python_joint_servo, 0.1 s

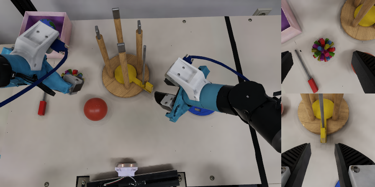R joints 11 82 -41 56 30 -84, 314 -111 99, 42 52 -74, 79 -62 1, 40. L joints -19 85 -66 0 48 15, 354 167 155, 45 -15 -88, -52 -85 -12, 94. Camera 118 -34 622, 33 -2 -94, -4 -100 1
right.servo_j([0.196, 1.440, -0.717, 0.982, 0.525, -1.465])
right.gripper.move(0.040)
left.servo_j([-0.340, 1.482, -1.150, 0.003, 0.838, 0.259])
left.gripper.move(0.094)

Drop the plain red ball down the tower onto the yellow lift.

left.servo_j([-0.421, 1.401, -1.067, 0.005, 0.825, 0.178])
left.gripper.move(0.095)
